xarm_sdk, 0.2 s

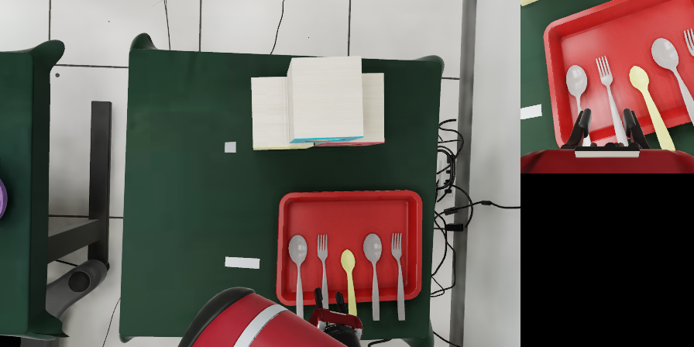R 382 -125 105, 49 0 -87, -25 -96 -14, 37. Camera 666 35 1050, -2 -1 -100, -1 -100 1
arm.set_servo_cartesian([382.0, -124.9, 105.0, -170.7, -28.0, -19.0])
arm.set_gripper_position(696)

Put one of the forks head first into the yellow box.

arm.set_servo_cartesian([340.1, -126.8, 82.6, -178.0, -20.5, -5.4])
arm.set_gripper_position(641)
